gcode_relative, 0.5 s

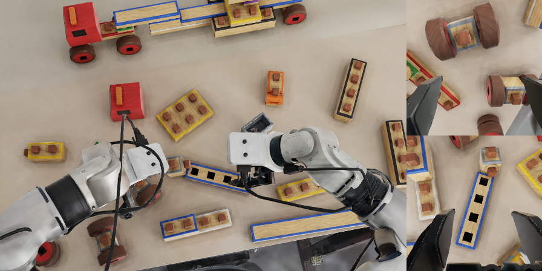R 285 -58 96, 7 62 -78, 100 -4 5, 56. L 258 139 91, -2 -3 -100, -96 -29 3, 75. Camera 70 17 929, 31 -3 -95, -10 -100 0

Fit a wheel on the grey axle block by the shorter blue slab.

T1 G91 G1 X10.6 Y42.2 Z-9.0 A-13.2 B1.9 C0.9 S55.5
T2 G91 G1 X-34.8 Y65.5 Z0.7 A0.6 B-0.2 C8.8 S75.3
